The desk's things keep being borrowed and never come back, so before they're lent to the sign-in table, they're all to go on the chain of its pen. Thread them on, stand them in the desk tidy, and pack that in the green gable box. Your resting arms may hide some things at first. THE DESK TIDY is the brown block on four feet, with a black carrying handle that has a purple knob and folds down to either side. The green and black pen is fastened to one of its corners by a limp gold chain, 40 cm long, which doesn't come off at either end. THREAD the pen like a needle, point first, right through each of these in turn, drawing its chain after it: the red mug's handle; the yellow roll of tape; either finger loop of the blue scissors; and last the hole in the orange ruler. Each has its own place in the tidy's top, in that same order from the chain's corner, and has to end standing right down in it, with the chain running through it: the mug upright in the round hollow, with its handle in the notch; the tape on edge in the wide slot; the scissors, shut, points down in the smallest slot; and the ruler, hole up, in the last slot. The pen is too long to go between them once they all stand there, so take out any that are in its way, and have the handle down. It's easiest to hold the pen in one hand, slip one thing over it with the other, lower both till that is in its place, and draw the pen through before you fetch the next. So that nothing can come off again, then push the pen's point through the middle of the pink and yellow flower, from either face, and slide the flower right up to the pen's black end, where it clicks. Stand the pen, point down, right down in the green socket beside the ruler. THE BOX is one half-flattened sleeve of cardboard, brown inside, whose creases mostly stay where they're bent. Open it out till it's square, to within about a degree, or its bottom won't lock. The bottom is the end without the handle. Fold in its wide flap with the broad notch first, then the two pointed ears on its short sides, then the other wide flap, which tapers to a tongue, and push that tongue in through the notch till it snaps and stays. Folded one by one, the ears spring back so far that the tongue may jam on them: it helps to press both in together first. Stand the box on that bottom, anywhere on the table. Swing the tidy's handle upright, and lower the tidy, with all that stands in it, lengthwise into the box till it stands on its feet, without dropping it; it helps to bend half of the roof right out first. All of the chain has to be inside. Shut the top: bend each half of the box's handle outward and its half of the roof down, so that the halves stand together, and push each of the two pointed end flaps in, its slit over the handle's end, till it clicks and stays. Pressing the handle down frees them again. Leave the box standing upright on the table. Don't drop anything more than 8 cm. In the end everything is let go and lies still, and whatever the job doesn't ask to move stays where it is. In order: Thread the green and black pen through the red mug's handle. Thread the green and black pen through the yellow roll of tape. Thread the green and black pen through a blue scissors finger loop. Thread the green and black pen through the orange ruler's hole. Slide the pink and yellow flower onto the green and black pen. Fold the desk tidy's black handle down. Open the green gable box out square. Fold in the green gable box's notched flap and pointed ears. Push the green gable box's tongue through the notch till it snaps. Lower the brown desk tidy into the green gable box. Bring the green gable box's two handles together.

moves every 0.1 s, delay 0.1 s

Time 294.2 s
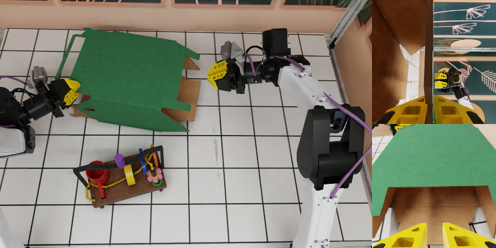C563 R522677375407535513515502599013 L437681370581500558500400501002

R507518516501502495500
R507519513501503495500
R507519512501503495500
R507519512501502495500
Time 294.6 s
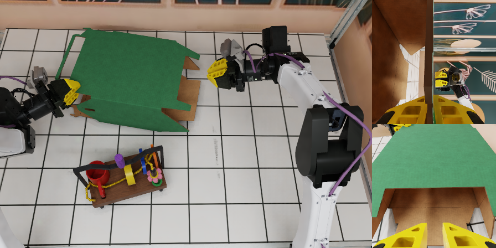C563 R522677377407535513515502599013 L437681370581500558500400501002

R507519512501502495500
R506517511501502496500
R505513508501502496500
R503506505502502497500
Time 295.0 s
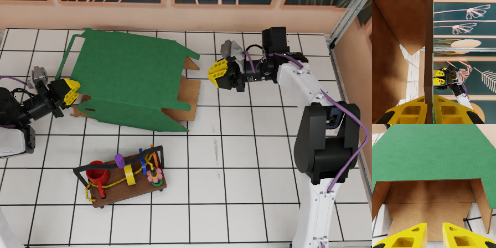C563 R523680379408536513515502599013 L437681370581500558500400501002

R501501504502501498500
R500499502
R499498501
R499498500
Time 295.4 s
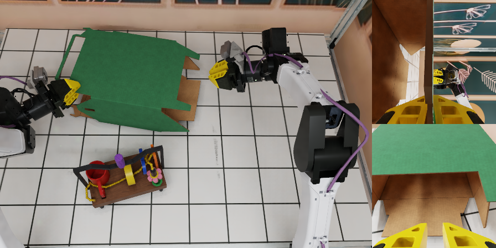C563 R524682380409539515517502599013 L437681370581500558500400501002

R499498500
R499498500
R499498500
R499498500
R499498500
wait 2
R490490510501500504540
R481481519502500507540
R473483521502501507540
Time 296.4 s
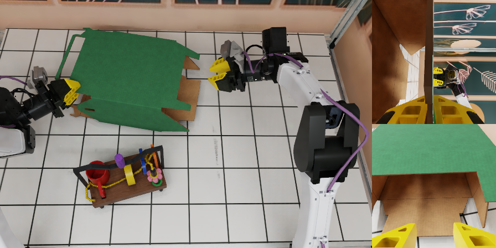C563 R524681381409538516518501598041 L437681370581500558499400501002

R467491516500500507540
R463502508498499505531
R462507507497499504512
R474506506498500503500
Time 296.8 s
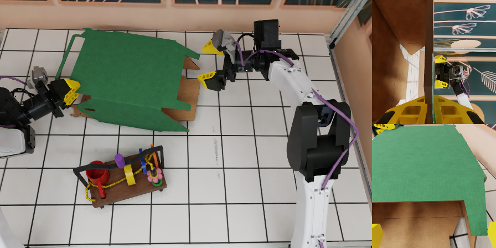C563 R516677386407534517518499598091 L437681370581500558499400501002

R486503506
R495510506
R498519505
R497528504
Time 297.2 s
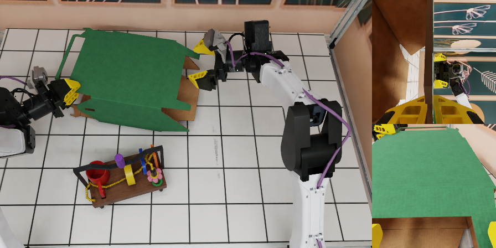C563 R511678387407531517517499598092 L437681370581500558499400501002

R497537502
R493541500496501499500
R490541499496501499500
R484537500497501499500
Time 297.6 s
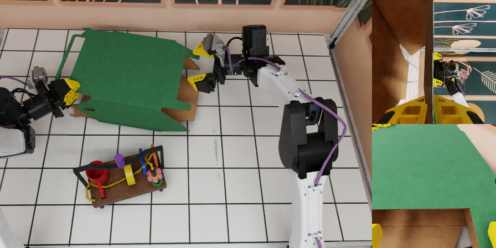C563 R511684388406531518518498598092 L437681370581500558499400501002

R479535500497501499500
R476534500496501499500
R474532499495501499500
R473527499495500499500
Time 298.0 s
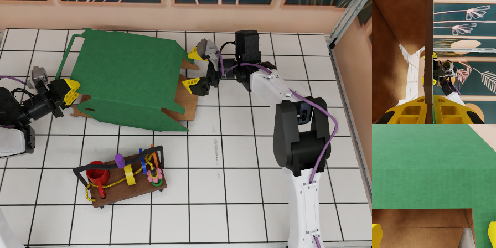C563 R507690389407531518518497598092 L437681371581500558499400501002

R473522500496501499500
R474516501497501499500
R475513502
R479511501
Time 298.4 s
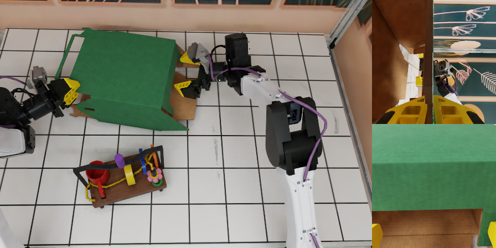C563 R501694390407532518518498598092 L437681371581500559499400502002

R483511499
R501509492 L501501498
R516508486 L501501498
R529509480497500499500 L501501498
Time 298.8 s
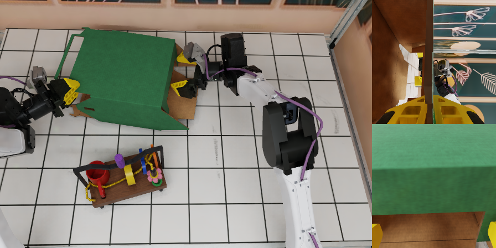C563 R500696390407532518519500598092 L437681371581500559499400502002

R537499478500499499500 L501501498
R542482486504499500500 L501501498
R539475489506498500500 L501501498
R530479487505497501500 L501501498
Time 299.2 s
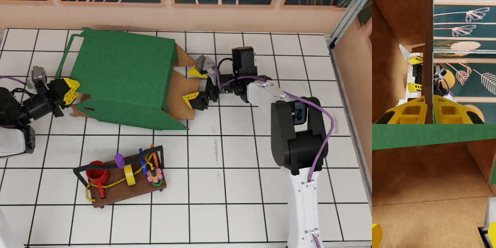C563 R510702385408536518520504598092 L437681371581500559499400502002

R516488484502497501500 L501501499
R512494483500497500500
R511493484499497500500
R513490487
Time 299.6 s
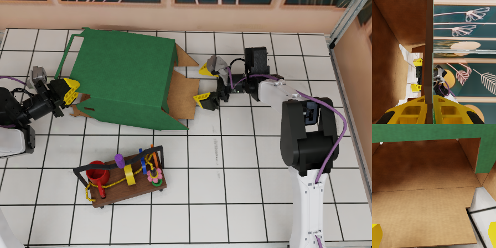C563 R517701383408536518520501598092 L437681371581500559499400502002

R514488488
R513488489
R511488488
R510488487
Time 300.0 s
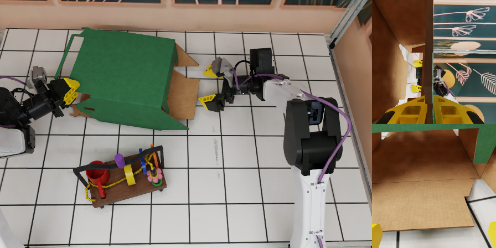C563 R520701383409536518519500598092 L437681371581500559499400502002

R510488487
R507487488
R505486490
R502486490
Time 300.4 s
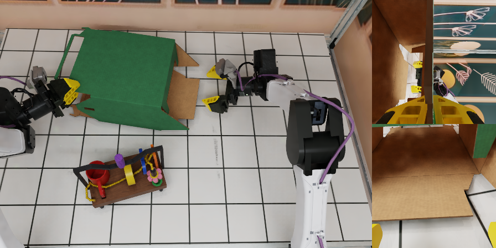C563 R523702382409537518519500598092 L437681371581500559499400502002

R501486490
R501486491
R501486491
R501487493
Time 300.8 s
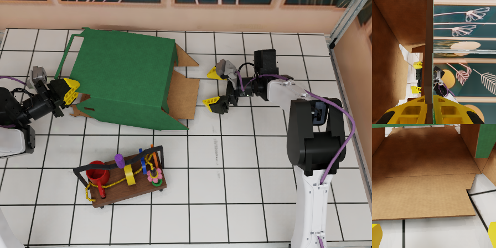C563 R523702381409537517519501598092 L437681371581500559499400502002

R501492496
R501499497
R501504498
R500504499
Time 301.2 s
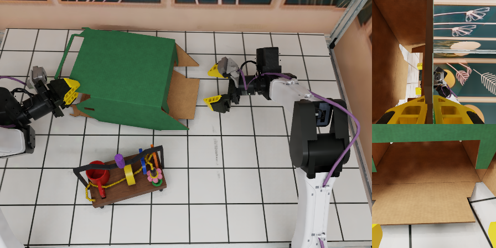C563 R523697380408535517518500598092 L437681371581500559499400502002

R500503500
R500502501
R500502501
R500502501
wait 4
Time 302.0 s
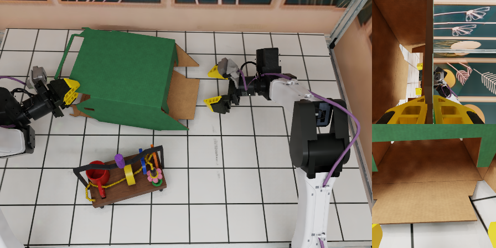C563 R523698379408535516518501598092 L436681371581500559500400501002

R500502501
hold
R501503512
R502504523
R502506533500499500500
R503513533
R503519529496499499500
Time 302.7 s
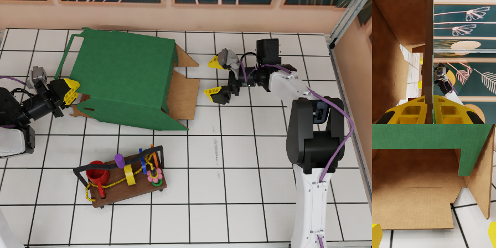C563 R523695388408534518518496598092 L436681371581500559500400501002

R503521526494498500500
R502518515494498500500
R501516503494499500500
R491515494493499500500
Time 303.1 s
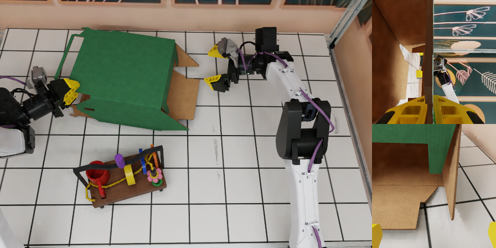C563 R524698398408535517517496598092 L436681371581500559500400501002

R480513497495499500500
R471514500496499500500
R466515503497500500500
R460516504
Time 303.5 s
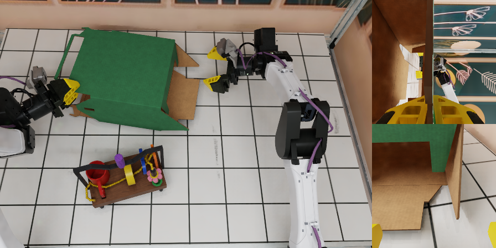C563 R522698397408535516517499599092 L436681371581500559500400501002

R460517507
R472517507
R484517508
R491513500
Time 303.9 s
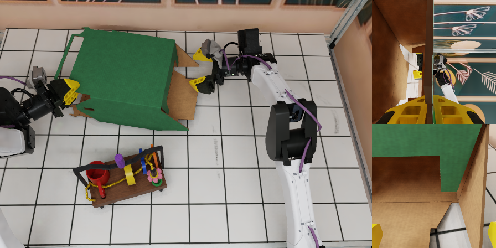C563 R512700396407535513514501599092 L436681371581500559500400501002

R492510491
R492509482
R489494481504502499500
R483478485508501500500
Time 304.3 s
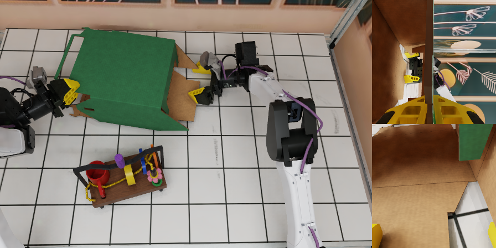C563 R513709391408537512516508598092 L436681371581500559500400501002

R480479485508501500500
R475480489508500501500
R471481491508501501500
R469481497508501501500
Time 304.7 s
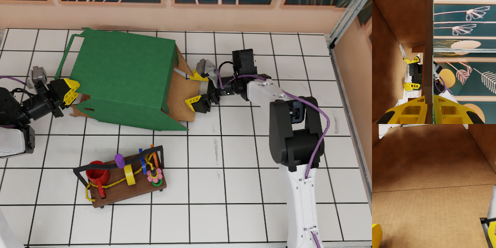C563 R510708384408537512516508598092 L436681371581500559500400501002

R467480499508501501500
R462479498507499502500
R459479497507498502500
R465478496506498503500
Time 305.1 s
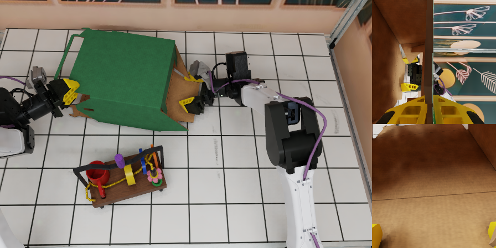C563 R506708384409539516519506598092 L436681371581500559499400501002

R472479498507498503500
R498478500508499503500
R518479501508500502500
R530477496507500502500
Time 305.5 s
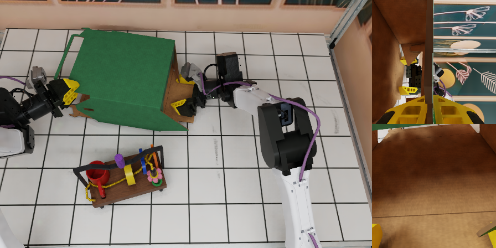C563 R500708381408538513517507598092 L436681371581500559499400501002

R539477494507500502500
R539478488506500502500
R530480483505498501500
R519482480504497501500
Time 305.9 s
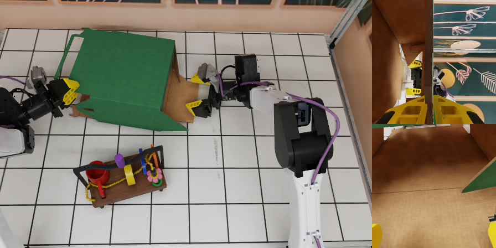C563 R512705379408537516519504598092 L436681371581500559499400501002

R508485485504497501500
R506486486503497501500
R508488488503498501500
R510488489503499501500
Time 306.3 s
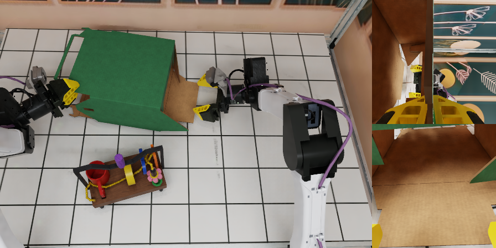C563 R516703375408536515517503598092 L436681371581500559499400501002

R510487490
R508487492503499501500
R507487492
R506488492
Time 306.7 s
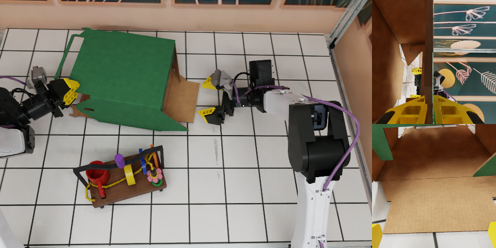C563 R519702372408536515517502598092 L436681371581500559499400501002

R507489491
R504489493
R502490494
R500490496
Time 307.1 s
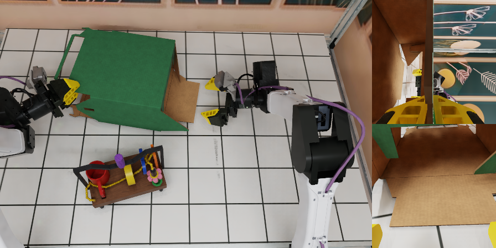C563 R521701371408536515517502599092 L436681371581500559499400501002

R500490496
R500490497
R500490497
R500491498
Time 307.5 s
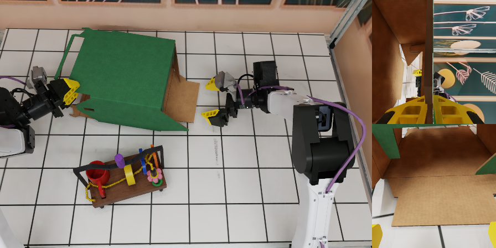C563 R521701370408536515516502599092 L436681371581500559499400501002

R500495498
hold
R500502499
hold
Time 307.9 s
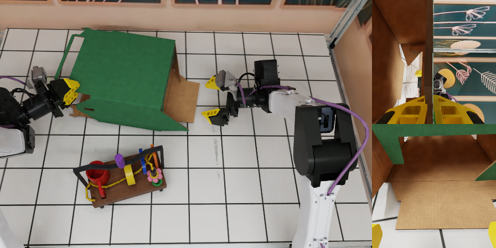C563 R521699370408535515516501599092 L436681371581500559499400501002

hold
hold
R498502490500500500464
R495503480500501500464
R493503472501501500481
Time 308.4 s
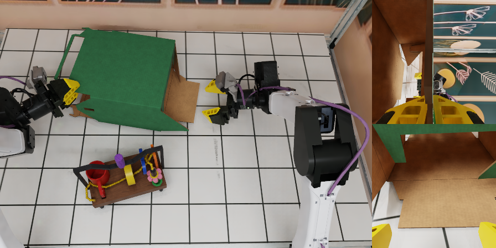C563 R521700367408536514516503599066 L436681371581500559499400501002

R490498475504501500500
R489495479505501500500
R486495479506501500500
R486498478505501499500
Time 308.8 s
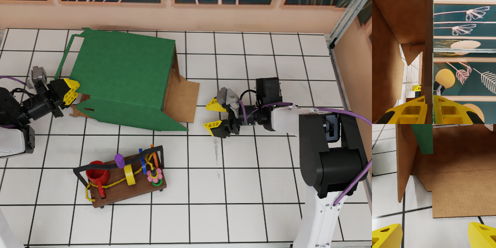C563 R522701357407535514517505598056 L436681371581500559499400501002

R486499478505502499500
R489498490505502499500
R492497501505502499500
R485498511505502499500
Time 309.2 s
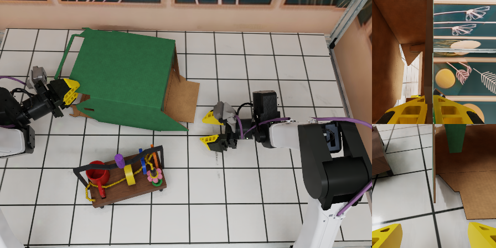C563 R519702347407535513516504599056 L436681371581500559499400501002

R476501512504502499500
R468504512503502499500
R464507513502502499500
R466510515501503498500
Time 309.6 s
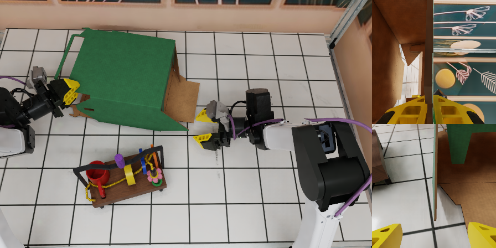C563 R513700347407534513514501599056 L436681371581500559499400501002

R467514518501504498500
R476511519501505499500
R484508518502505499500
R492506524502505499500
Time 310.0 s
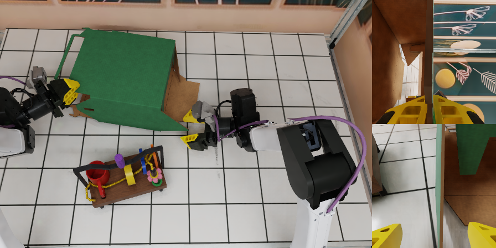C563 R505702348407535512514502599056 L436681371581500559499400501002

R495506531502504499500
R496508536502503499500
R498512534500503499500
R501515530498503498500
